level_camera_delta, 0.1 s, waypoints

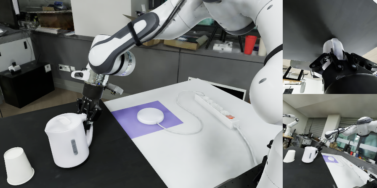R -218 504 733, -26 91 -31, 72 -3 -69, 34. Camera 650, 0 45 89, 100 0 0

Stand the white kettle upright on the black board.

R485522509502494503466
